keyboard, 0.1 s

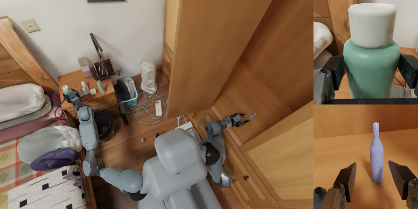R 659 1047 522, 94 12 33, 33 2 -94, 47. L -684 992 719, -69 13 71, 72 3 69, 63. Camera 1632, 0 86 52, 100 0 0

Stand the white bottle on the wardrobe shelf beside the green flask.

R> a7 r7 w7 i1 q1 l2 L> d15 f4 e3 x41
